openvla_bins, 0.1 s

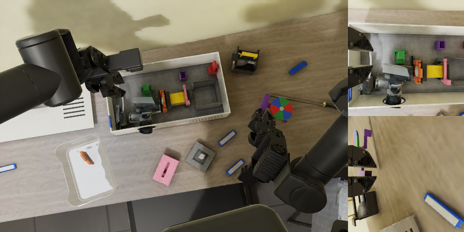R 266 -6 925, 20 -47 86, -91 -41 -1, 16. L -155 -82 863, 21 13 97, 16 97 -17, 26. Camera 990, 0 -17 -99

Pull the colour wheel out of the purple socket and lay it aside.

131 130 135 130 130 126 0 128 128 128 128 128 128 60
